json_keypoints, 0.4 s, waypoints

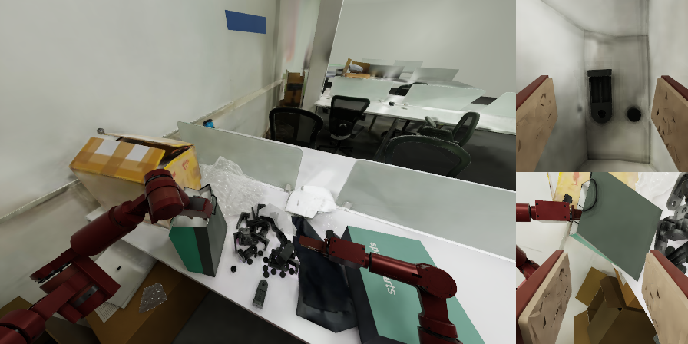R 480 -147 240, 41 88 -22, 29 -36 -89, 34. L 607 220 180, 34 -3 -94, -10 -99 0, 46. Base. Camera 226 -1 702, 78 0 -62, 1 -100 2
{"right": {"points": [430.6, -253.4, 265.8, 472.4, -137.8, 263.6, 488.3, -157.0, 215.8]}, "left": {"points": [566.5, 223.9, 293.2, 603.7, 186.9, 180.4, 610.5, 252.7, 180.5]}, "base": [0.0, 0.0, 0.000]}

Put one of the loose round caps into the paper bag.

{"right": {"points": [430.6, -253.5, 265.8, 472.5, -137.9, 263.4, 488.3, -157.1, 215.9]}, "left": {"points": [566.0, 223.6, 296.2, 603.1, 188.0, 183.1, 610.0, 252.2, 183.5]}}
